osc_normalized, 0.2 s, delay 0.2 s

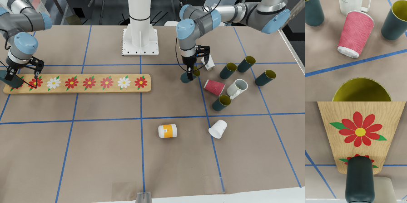R 352 -704 144, 0 -75 -66, 100 -1 0, 88. L 380 297 123, 14 35 -92, 96 -26 5, 69. Camera 856 3 810, -41 7 -91, 6 100 5

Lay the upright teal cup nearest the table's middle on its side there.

[0.018, 0.075, 0.053, 0.069, -0.007, -0.002, -1.00, 0.034, -0.070, 0.054, -0.204, 0.045, 0.029, 0.35]
